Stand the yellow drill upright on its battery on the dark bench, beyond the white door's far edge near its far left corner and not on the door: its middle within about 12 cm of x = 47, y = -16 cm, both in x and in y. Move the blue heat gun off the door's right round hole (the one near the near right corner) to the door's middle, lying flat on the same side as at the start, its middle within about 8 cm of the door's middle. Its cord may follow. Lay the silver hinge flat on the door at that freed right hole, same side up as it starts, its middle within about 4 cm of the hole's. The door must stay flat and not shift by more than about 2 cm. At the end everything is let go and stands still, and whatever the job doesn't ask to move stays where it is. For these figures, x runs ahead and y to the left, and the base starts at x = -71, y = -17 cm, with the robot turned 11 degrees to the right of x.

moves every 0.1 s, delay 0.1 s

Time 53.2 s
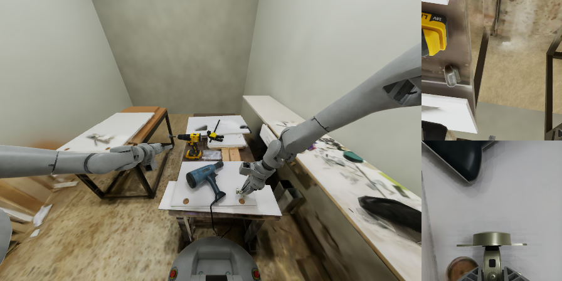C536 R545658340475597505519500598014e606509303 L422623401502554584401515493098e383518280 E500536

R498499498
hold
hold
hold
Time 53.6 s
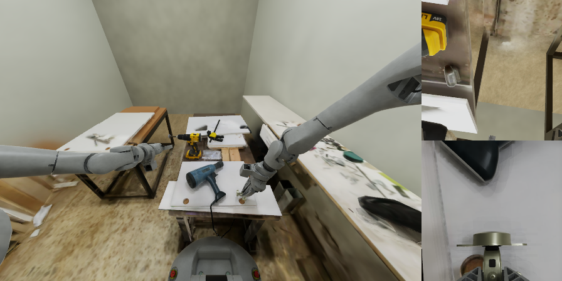C536 R544658340474596505517500598014e606508303 L422623401502554584401515493098e383518280 E500536

R499505500
R499512500
R499516498
R498513498e509521498
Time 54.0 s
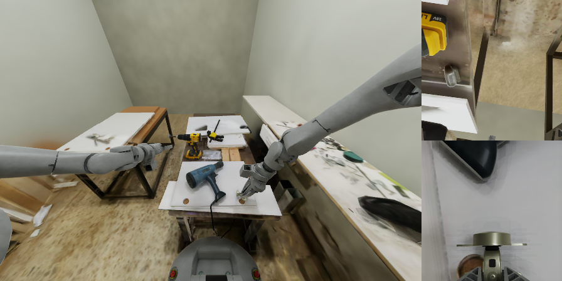C536 R545661340474596505518499598014e606511303 L422623401502554584401515493098e383518280 E500536

R498511498e511522496
R505513495
R503511496
R501508498
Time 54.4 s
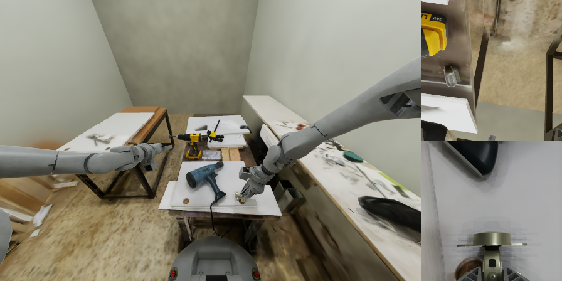C536 R544664340474596505517499598014e608516302 L422623401502554584401515493098e383518280 E500536

R500505498500500500532e504510498
R499503499500500500532e504509498
R501503496499501499526
R501503496499500499505
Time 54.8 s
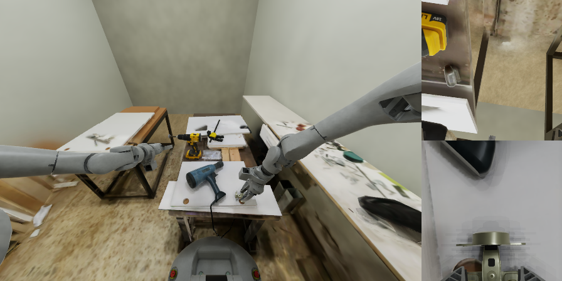C536 R544665341474596506517499598043e609518302 L422623401502554584401515493098e383518280 E500536

R501502496
R500502496
R500502497
R500492497
R500482497
R501463499
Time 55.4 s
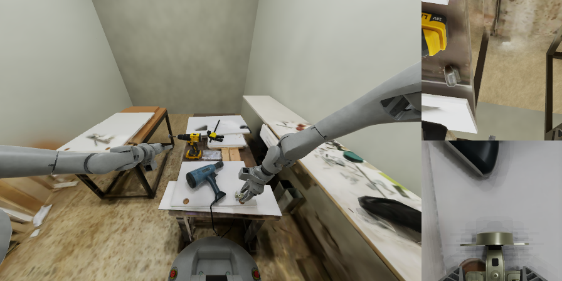C536 R544662340474596505517499599044e610515300 L422623401502554584401515493098e383518280 E500536

R502449499e513474480
R501444502e514474477
R501447504
R501468503
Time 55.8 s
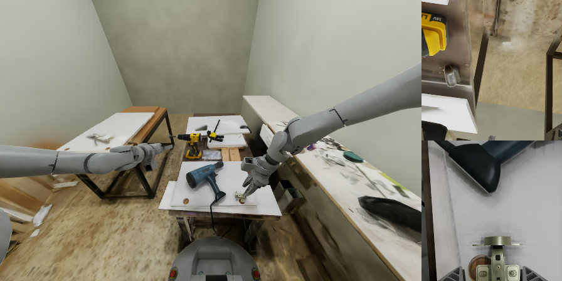C536 R544643339474596504517500599044e613507295 L422623401502554584401515493098e383518280 E500536

R501488502
R501499498
R501500497
R501500497
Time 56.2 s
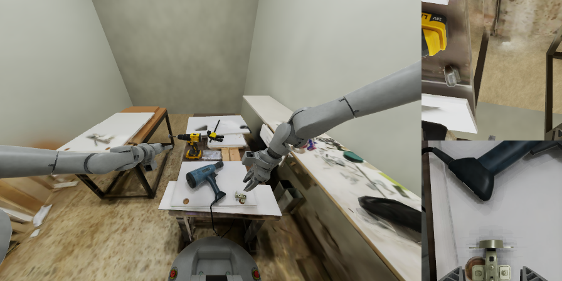C536 R544639340474596506517499599044e614504293 L422623401502554584401515493098e383518280 E500536

R501500498
R501501498
R501501498
R501501498
R501501498
R501501498
R501500498
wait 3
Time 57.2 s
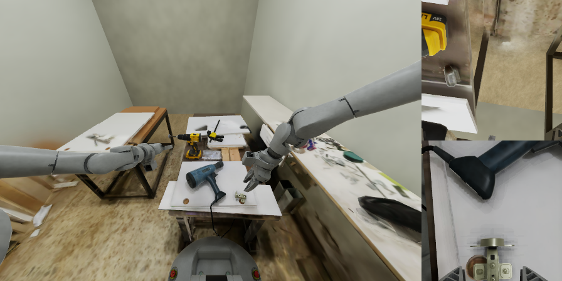C536 R544639340474596505517499598044e614504293 L422623401502554584401515493098e383518280 E500536

hold
hold
hold
hold
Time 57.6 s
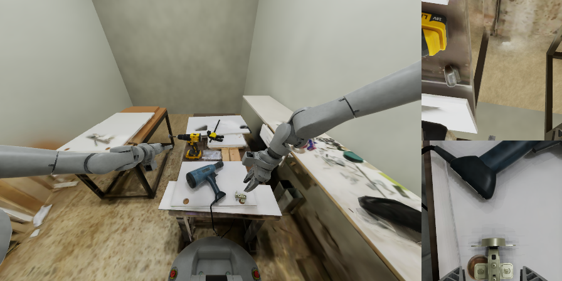C536 R544640340474596505517500598044e614504293 L422623401502554584401515493098e383518280 E500536

hold
hold
hold
hold
